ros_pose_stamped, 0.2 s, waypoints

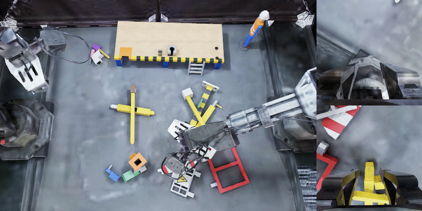R -36 -104 20, 21 -14 -97, 60 80 1, 36. L 85 329 212, -1 0 -100, -84 -54 1, 36. Camera -177 20 787, 31 -1 -95, -3 -100 0
right_pose: {position: {x: -0.0362, y: -0.1037, z: 0.0199}, orientation: {x: 0.312, y: 0.942, z: -0.034, w: 0.122}}
right_gripper: {position: 0.0360}
left_pose: {position: {x: 0.0846, y: 0.3293, z: 0.2120}, orientation: {x: 0.878, y: -0.479, z: -0.001, w: 0.003}}
left_gripper: {position: 0.0360}

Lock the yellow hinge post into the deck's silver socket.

right_pose: {position: {x: -0.0318, y: -0.1058, z: 0.0127}, orientation: {x: 0.318, y: 0.939, z: -0.042, w: 0.126}}
right_gripper: {position: 0.0349}
left_pose: {position: {x: 0.0846, y: 0.3293, z: 0.2120}, orientation: {x: 0.878, y: -0.479, z: -0.001, w: 0.004}}
left_gripper: {position: 0.0349}
